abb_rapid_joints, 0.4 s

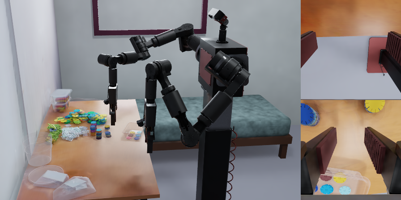R joints -13 86 53 -37 50 94 51, 540 -36 65, 3 0 -100, -12 -99 0, 38. L joints 50 71 -95 -114 -48 141 -50, 383 458 146, 4 -1 -100, 0 -100 1, 86. Camera 514 1776 855, -10 -93 -34, -99 11 0
T_ROB_R: MoveAbsJ [-12.6,85.8,52.9,-36.5,50.2,94.0,51.1], vmax, fine, tool0;
T_ROB_R: g_MoveTo 37.9;
T_ROB_L: MoveAbsJ [49.7,71.4,-95.3,-113.7,-47.9,141.2,-49.7], vmax, fine, tool0;
T_ROB_L: g_MoveTo 85.6;

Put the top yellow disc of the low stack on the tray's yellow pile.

T_ROB_R: MoveAbsJ [-12.9,82.7,52.8,-31.1,51.1,90.3,42.4], vmax, fine, tool0;
T_ROB_R: g_MoveTo 38.7;
